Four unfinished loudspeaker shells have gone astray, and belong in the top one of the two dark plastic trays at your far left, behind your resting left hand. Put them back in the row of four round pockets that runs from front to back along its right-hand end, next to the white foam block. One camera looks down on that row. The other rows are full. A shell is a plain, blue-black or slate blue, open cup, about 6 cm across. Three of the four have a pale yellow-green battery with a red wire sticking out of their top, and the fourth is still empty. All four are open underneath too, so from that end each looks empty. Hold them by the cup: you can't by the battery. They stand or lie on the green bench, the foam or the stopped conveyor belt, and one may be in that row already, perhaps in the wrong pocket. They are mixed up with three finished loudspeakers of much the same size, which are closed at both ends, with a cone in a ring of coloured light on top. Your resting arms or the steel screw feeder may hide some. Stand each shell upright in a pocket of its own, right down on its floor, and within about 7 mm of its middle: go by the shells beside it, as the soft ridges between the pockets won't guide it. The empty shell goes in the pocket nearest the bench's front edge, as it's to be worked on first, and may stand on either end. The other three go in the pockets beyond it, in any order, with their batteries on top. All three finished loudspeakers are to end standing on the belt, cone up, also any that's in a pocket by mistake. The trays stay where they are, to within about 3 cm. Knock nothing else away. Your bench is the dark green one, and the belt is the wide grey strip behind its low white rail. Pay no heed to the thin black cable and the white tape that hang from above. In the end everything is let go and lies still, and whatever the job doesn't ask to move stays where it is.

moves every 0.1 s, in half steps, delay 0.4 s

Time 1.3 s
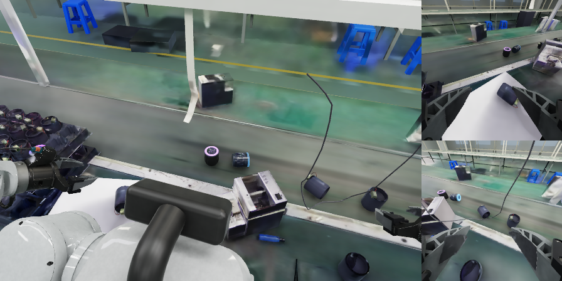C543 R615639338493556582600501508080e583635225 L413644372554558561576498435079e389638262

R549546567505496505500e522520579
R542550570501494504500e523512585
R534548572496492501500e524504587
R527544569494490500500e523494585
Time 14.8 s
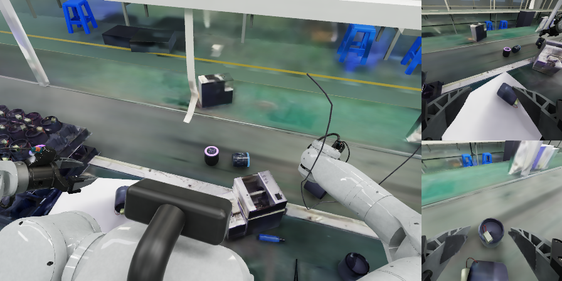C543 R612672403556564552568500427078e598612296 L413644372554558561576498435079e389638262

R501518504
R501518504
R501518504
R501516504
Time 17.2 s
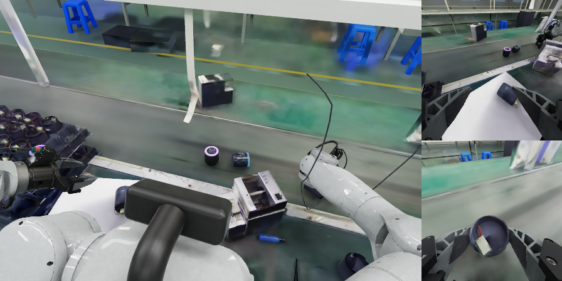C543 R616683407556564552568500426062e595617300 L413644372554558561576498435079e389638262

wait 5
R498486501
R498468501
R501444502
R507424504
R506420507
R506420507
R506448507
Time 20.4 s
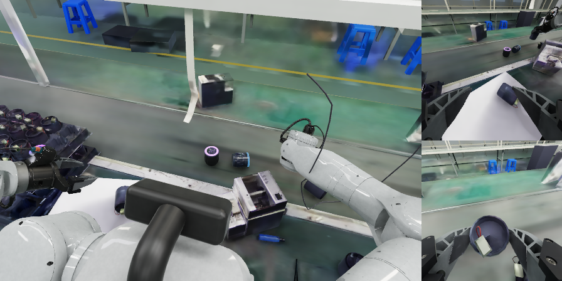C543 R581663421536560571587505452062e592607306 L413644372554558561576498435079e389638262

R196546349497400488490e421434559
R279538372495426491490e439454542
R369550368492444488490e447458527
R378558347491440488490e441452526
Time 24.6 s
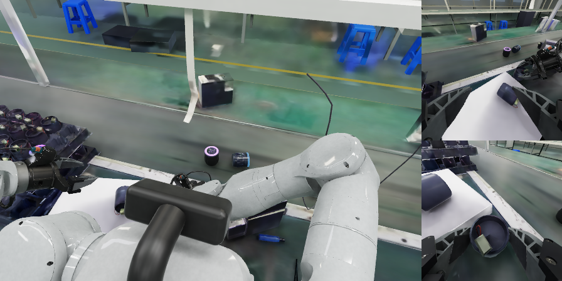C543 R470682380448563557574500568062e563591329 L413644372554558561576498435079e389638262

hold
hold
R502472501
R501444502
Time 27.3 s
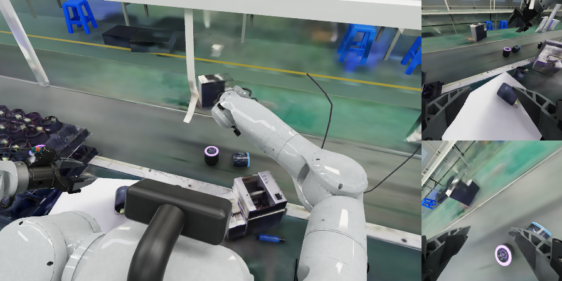C543 R520651437503576565560551438078e563606330 L413644372554558561576498435079e389638262

R512554459471522531500e493524498
R501532475482514519500e497516497
R497512490494506508500e499506498
R493502498
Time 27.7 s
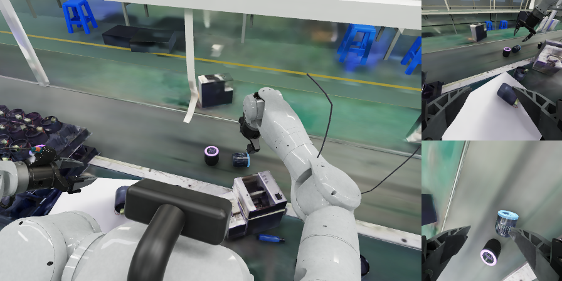C543 R533667429492592538520539410078e562613329 L413644372554558561576498435079e389638262

hold
hold
hold
hold
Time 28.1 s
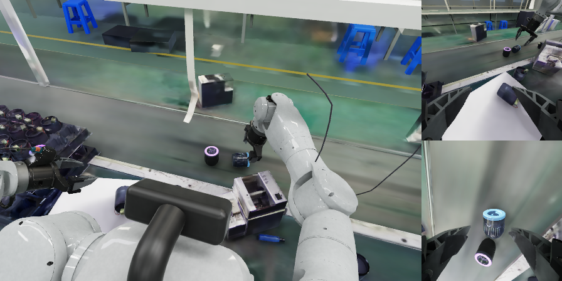C543 R535674423482595526505527404078e561616329 L413644372554558561576498435079e389638262

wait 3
R502512501
R507522502500496500500
R506528500
R502520501
R496518501
R495518504
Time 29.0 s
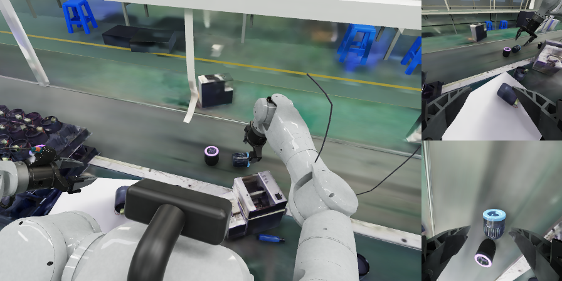C543 R536675423481595527505528404078e561617328 L413644372554558561576498435079e389638262

R494518502
R496516501
R496516501
R494516502
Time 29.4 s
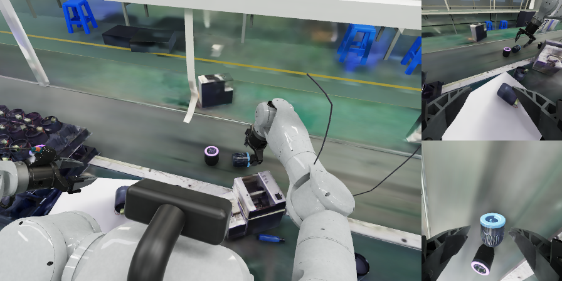C543 R536679424481595526506528404078e560617329 L413644372554558561576498435079e389638262

R494514502
R496510501
R496510501
R496510501
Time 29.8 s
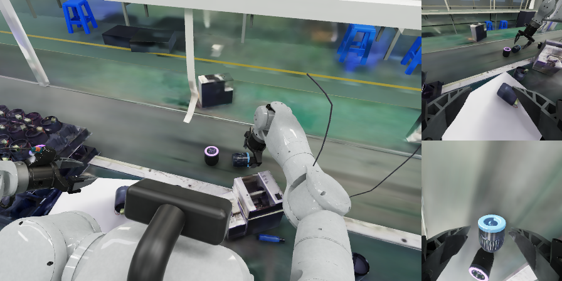C543 R536682424481595526506528404078e558618329 L413644372554558561576498435079e389638262

R494510502
R496510501
R496510501
R496512501
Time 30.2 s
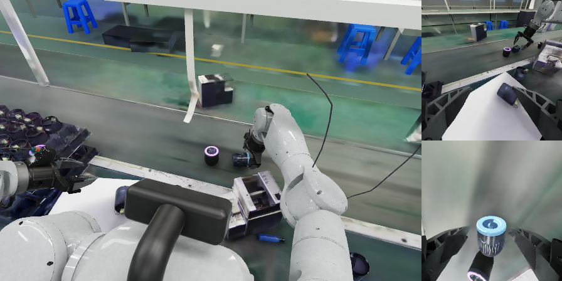C543 R536685425481595526506528404078e557619329 L413644372554558561576498435079e389638262

R496510501
R496510501
R496510501
R496508501
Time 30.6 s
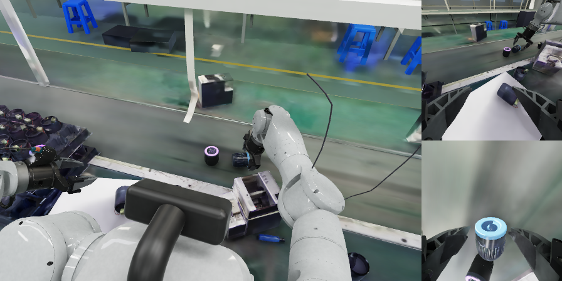C543 R536687425481595526506528404078e555619330 L413644372554558561576498435079e389638262

R496504501500498500460
R496500499500498500460
R496498501500500500460
R498500501500500500460
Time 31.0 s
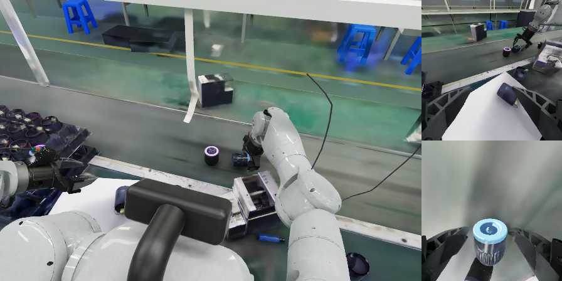C543 R535688425481595526506528404078e554619330 L413644372554558561576498435079e389638262

R500500500500500500460
R498498501500500500460
hold
hold
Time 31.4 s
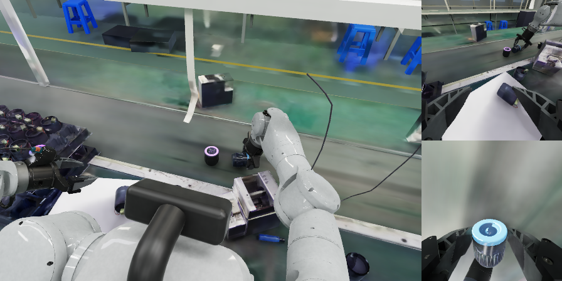C543 R535689425481595526506528404058e554619330 L413644372554558561576498435079e389638262

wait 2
R500480500
R500462500
R504442505
R503434503
R503456503
R503484503
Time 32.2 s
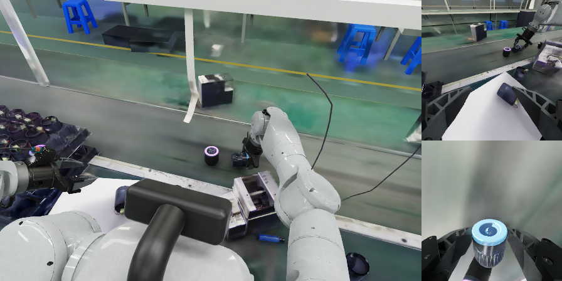C543 R534687425481595525506527404058e554618330 L413644372554558561576498435079e389638262

R504500501
hold
hold
hold
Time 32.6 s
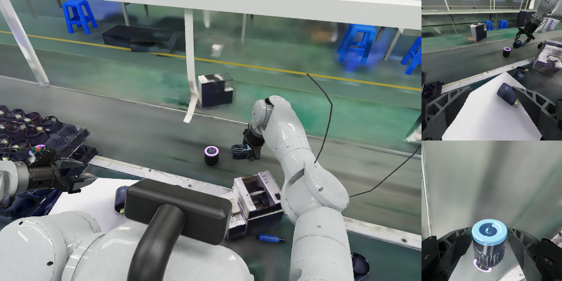C543 R534677425481595526507528404058e557616330 L413644372554558561576498435079e389638262

hold
R505500505501500498490e500498500
R523502515506502492490e504498499
R545502527514504482490e510500497
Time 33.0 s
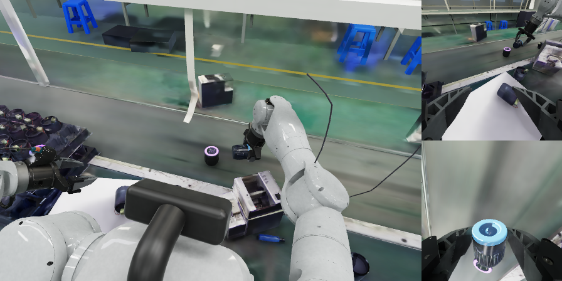C543 R535678425481595526506527404058e557616330 L413644372554558561576498435079e389638262

R571500539521504471490e517500493
R590494548527504464490e523498492
R604484555532502456490e526496491
R609472559536498451490e528496490
R607460560540494448490e534496487
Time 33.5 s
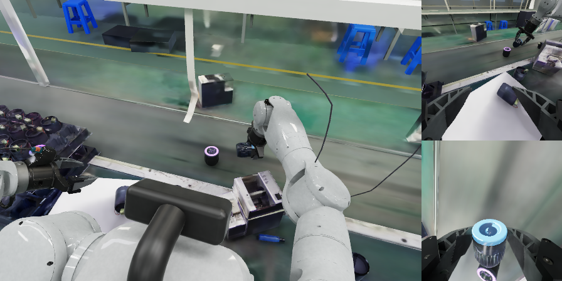C543 R539678429487594531507532406058e557615330 L413644372554558561576498435079e389638262

R601448558543488443490e537496484
R585438554544480440490e538496481
R560436544541472439490e540496479
R534442532537466438490e540496479
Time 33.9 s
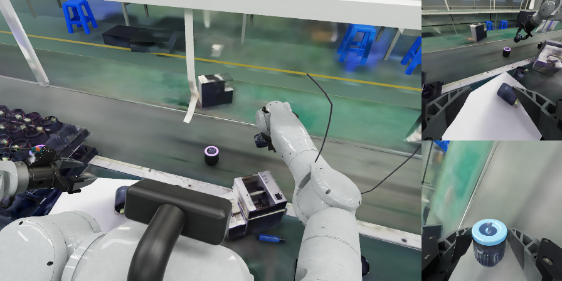C543 R562672443519580557522553418058e563615328 L413644372554558561576498435079e389638262

R503452520534458441490e539496477
R479470506528452445490e541494474
R459492488523448446490e538494473
R442514470517446450490e536494474
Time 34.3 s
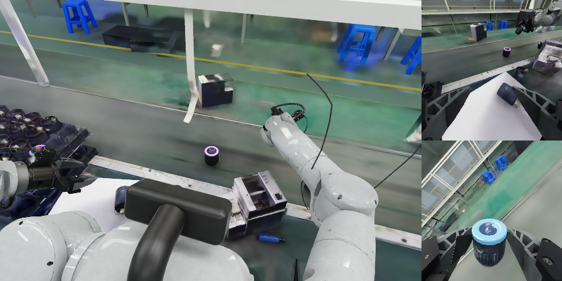C543 R577658454534544583559559445058e571614324 L413644372554558561576498435079e389638262

R433536452511444458490e534494474
R431554438506444461490e532496475
R436564426501450466490e529496476
R443568420499454473490e525496477
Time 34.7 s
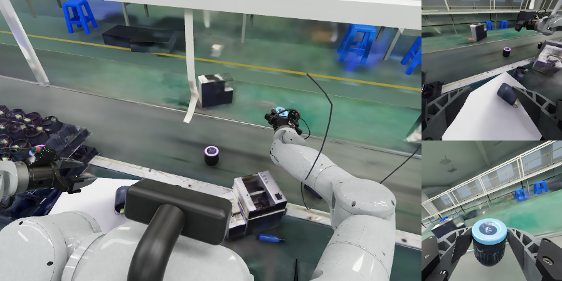C543 R569652455511514598592535485058e578613319 L413644372554558561576498435079e389638262

R452564422496458478490e519496480
R467558432495468483490e516496483
R477540446497478488490e511498489
R489524466498486494490e508498492
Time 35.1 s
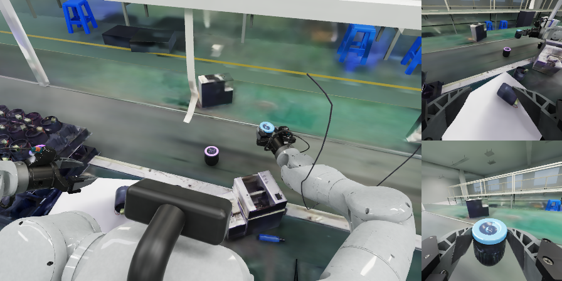C543 R554662442474511596596510525058e584612314 L413644372554558561576498435079e389638262

R499508488e503498497
R504502499
hold
hold
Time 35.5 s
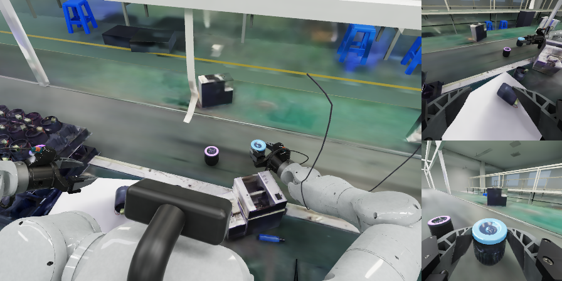C543 R546672430456517588590501544058e587612311 L413644372554558561576498435079e389638262

hold
R500506500
R500514500
R499520498
R499520496
R499516498
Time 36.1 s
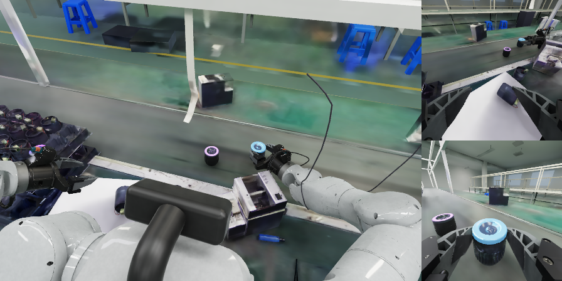C543 R546673428454517587588500547058e587612311 L413644372554558561576498435079e389638262

R498514499
R498514499
R498514499
R498514499
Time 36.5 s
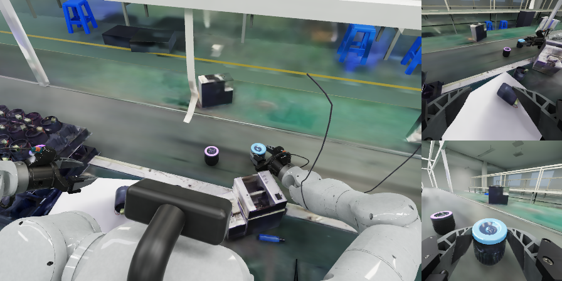C543 R547676428454517587588500547058e587613312 L413644372554558561576498435079e389638262

R498512499
R498512499
R498512499
R498512499
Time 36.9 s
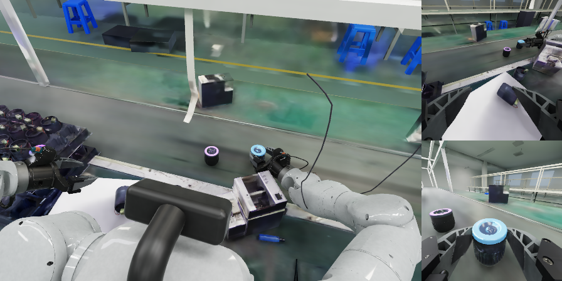C543 R547678428454517587588500547058e586615312 L413644372554558561576498435079e389638262

R498512499
R498512499
R498510499
R498504499
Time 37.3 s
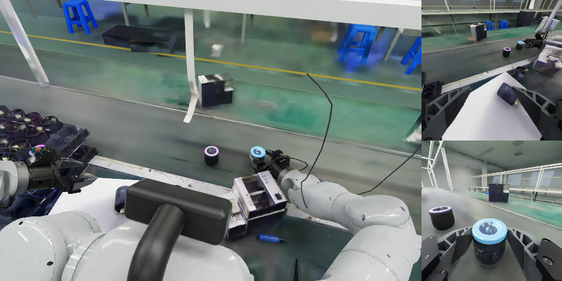C543 R547680428454517587588500547058e585616312 L413644372554558561576498435079e389638262

hold
hold
hold
hold
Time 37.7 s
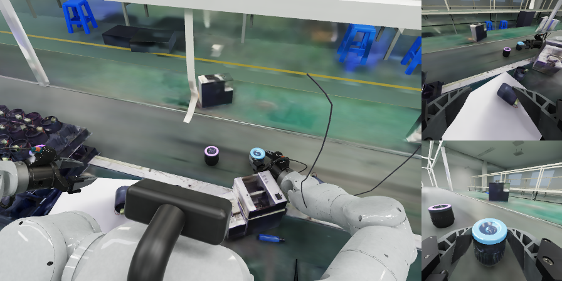C543 R547681428454517587588500547058e584617313 L413644372554558561576498435079e389638262

R500504500
R500508500
R500508500
R499506498
R499506498
R499506498
R499506498
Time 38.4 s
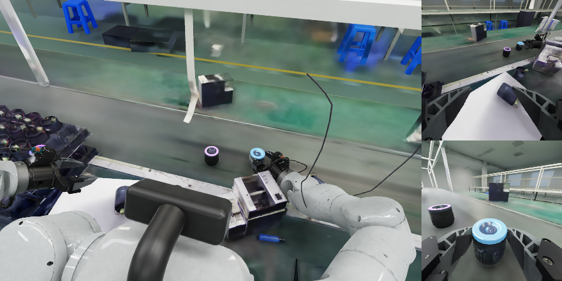C543 R547682428454517587588500547058e584618313 L413644372554558561576498435079e389638262

R499506498
R499506498
R499506498
R499506498498500499522
R499506498498500499522
R498504499500500500518
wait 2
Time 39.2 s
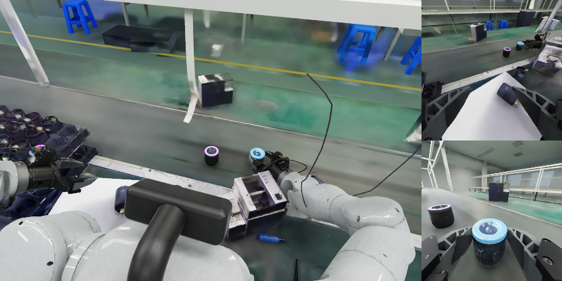C543 R547682428454517587588500547059e584618313 L413644372554558561576498435079e389638262

R502496501
R502496501
R501468502
R502442501
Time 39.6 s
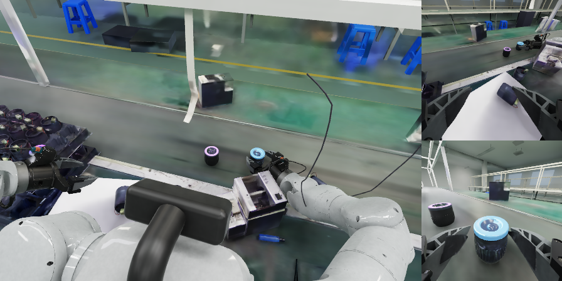C543 R546683428454517587588500547078e584618313 L413644372554558561576498435079e389638262

R504432501
R504440501
R502466499
R502486499
hold
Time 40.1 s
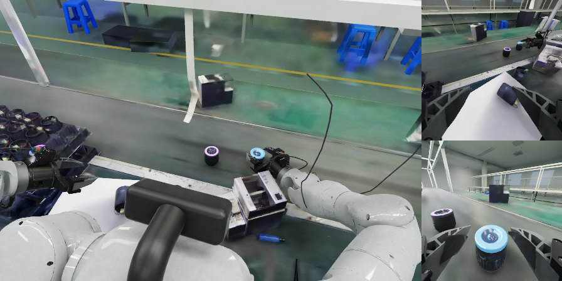C543 R546678428454517587588500547078e586614312 L413644372554558561576498435079e389638262

hold
hold
hold
hold
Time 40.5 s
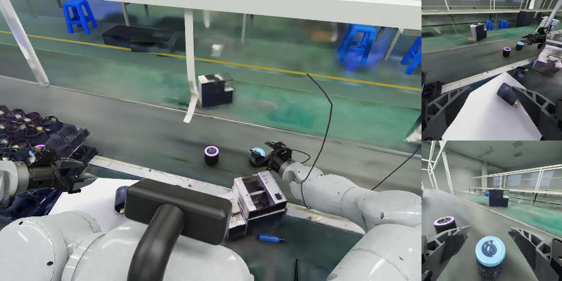C543 R546670428454517587588500547078e589610310 L413644372554558561576498435079e389638262

hold
R498500501498498499500e499496502
R492502500496492493500e497490505
R485500500494482485500e493482512
R481502499490474478500e486472518
R487500499486470471500e483464523
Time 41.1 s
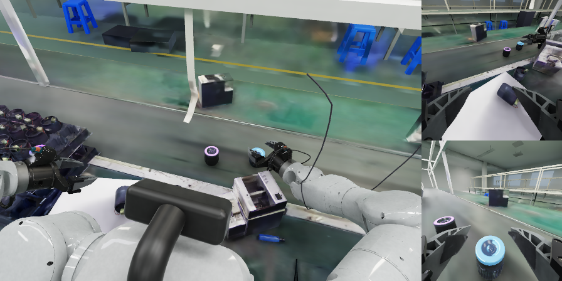C543 R546670428454517587588500547078e589609310 L413644372554558561576498435079e389638262

R496498495480468466500e480458524
R512490492478468465500e478450525
R528480488475472463500e473446524
R543468484473476462500e473440522
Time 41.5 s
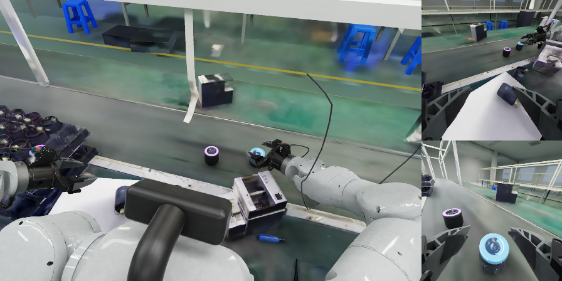C543 R544671427446526580582495557078e588606312 L413644372554558561576498435079e389638262

R555452481471480462500e470438519
R565436480469488463500e469438517
R567422478472494466500e468440513
R561412479476498471500e469442508
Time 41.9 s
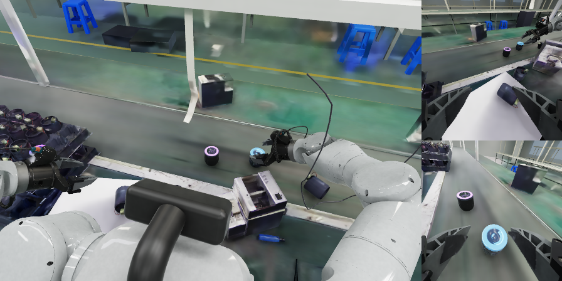C543 R547671422440558556562489578078e583595317 L413644372554558561576498435079e389638262

R556408478477504475500e469448506
R544410480480506481500e472454503
R533420483486506485500e477462500
R522438488491506488500e483472498
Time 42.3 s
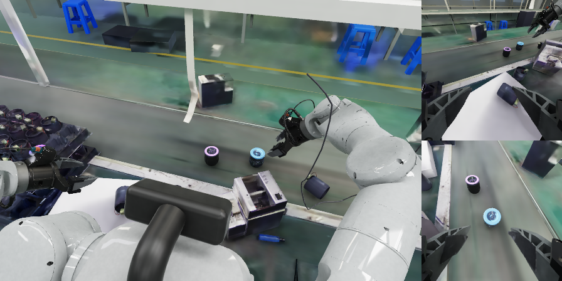C543 R560659416454582534553494585078e577583320 L413644372554558561576498435079e389638262

R511462493494504493500e489482499
R501482498e496492499
R498496501
R496498501
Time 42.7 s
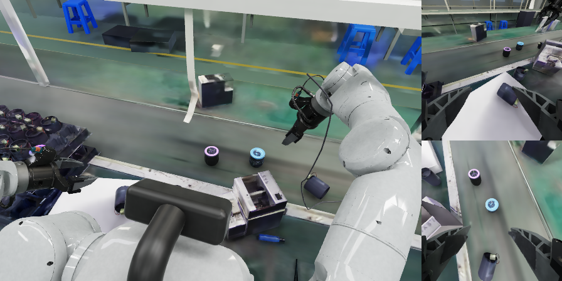C543 R568643411466591524556499583078e572575321 L413644372554558561576498435079e389638262

R496498501
R496500499
R496502499
R496502499
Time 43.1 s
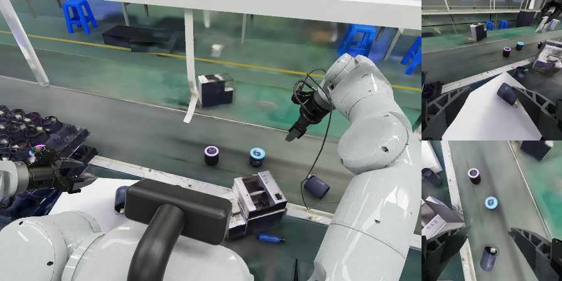C543 R570640411468592523557499582078e571574321 L413644372554558561576498435079e389638262

hold
hold
hold
R511524493494504493500e495504505
R540584472474516474500e477524523
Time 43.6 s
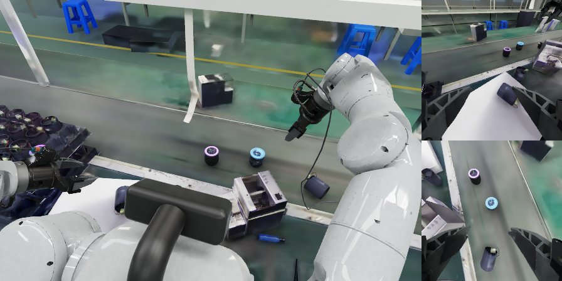C543 R569640411468592523556500583078e570574321 L413644372554558561576498435079e389638262

R574640445453528450500e456552543
R590656428447532434500e439574552
R588628428455528427500e433578545
R568586444468520434500e441568533
R541542468482510455500e460550519
R516516489493502481500e484526509
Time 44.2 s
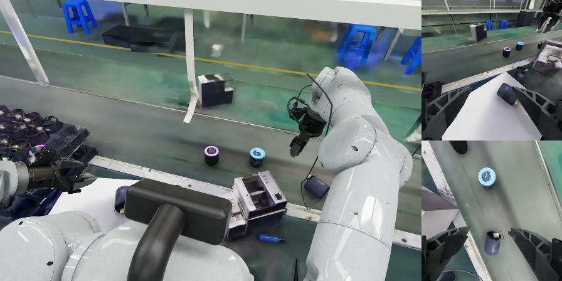C543 R580658403494600504569501573078e565580326 L413644372554558561576498435079e389638262

R508502498
hold
hold
hold
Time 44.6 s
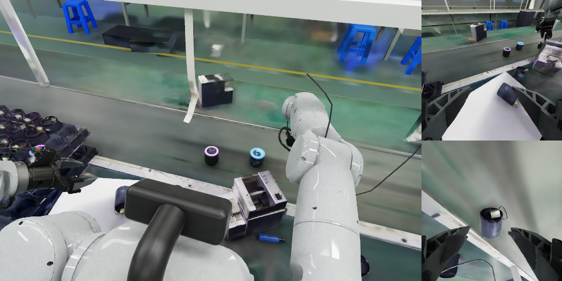C543 R592674394531593483575486564078e555591332 L413644372554558561576498435079e389638262

hold
R504512501501502498500
R506522500505502495500
R505528496505502495500
R501518496
R504514499
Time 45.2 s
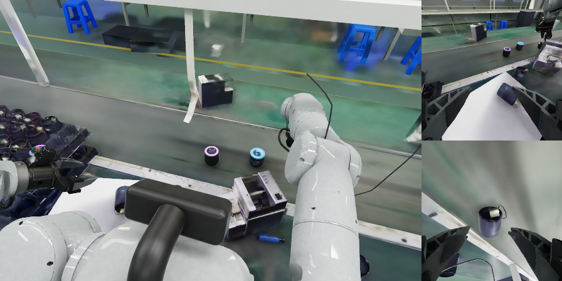C543 R592674394533593483575485564078e554592333 L413644372554558561576498435079e389638262

R506518498
R505522496
R503518497
R503516497
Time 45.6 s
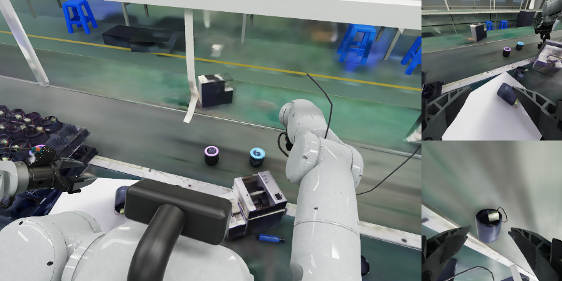C543 R593678394536592485575481563078e555592332 L413644372554558561576498435079e389638262

R503516497
R503514497
R503512497
R504512499
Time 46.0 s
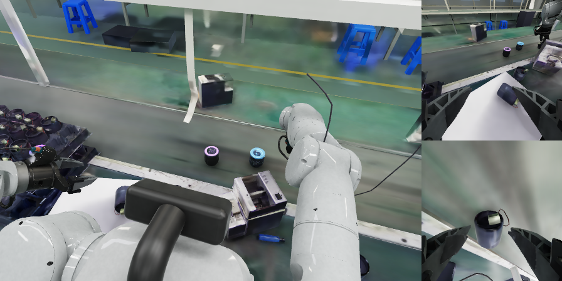C543 R594681394536592485575481563078e555594332 L413644372554558561576498435079e389638262

R502512499e490504503
R501512498e490504503
R510506499
R504510499
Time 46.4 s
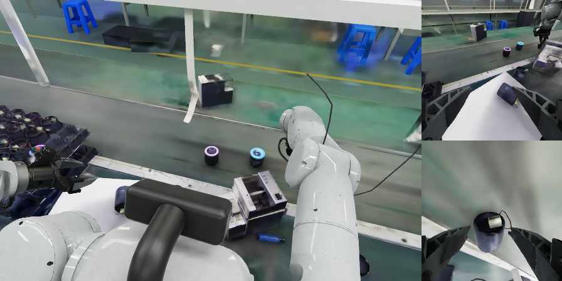C543 R594683393536592485575481563078e556596332 L413644372554558561576498435079e389638262

R501512498
R501512498
R502510499
R502510499
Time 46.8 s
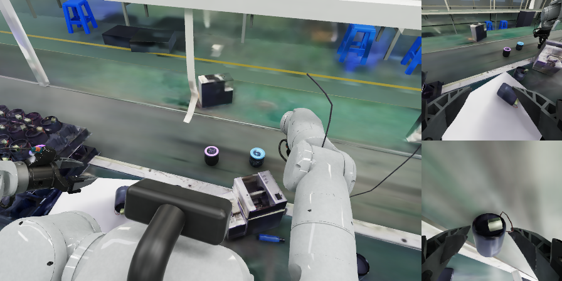C543 R595685393536592485575481563078e555597333 L413644372554558561576498435079e389638262

R502508499
R501506498500500500460
R501502498500500500460
R502500499500500500460
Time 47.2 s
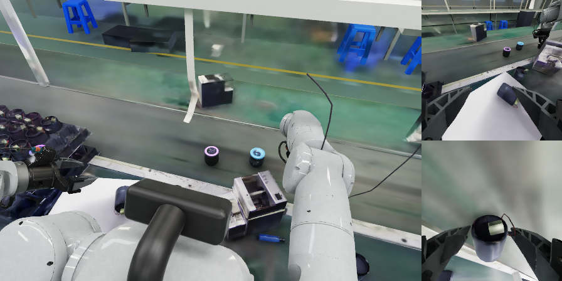C543 R595688393536592485575481563078e555599333 L413644372554558561576498435079e389638262

R502498499500500500460
R502498499500500500460
R502500499500500500460
hold
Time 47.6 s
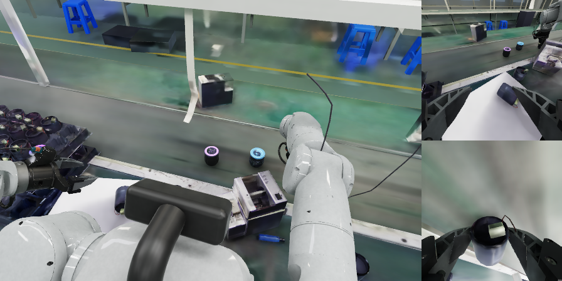C543 R595689393536592485575481563062e555600333 L413644372554558561576498435079e389638262

hold
hold
hold
R500482500
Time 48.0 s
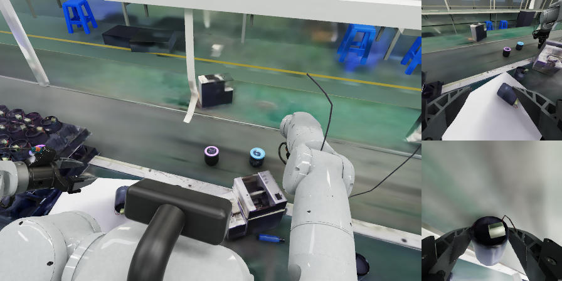C543 R595689393536592485575481563062e555599333 L413644372554558561576498435079e389638262

R500464500
R501442504
R501434502
R502456501
R502482501
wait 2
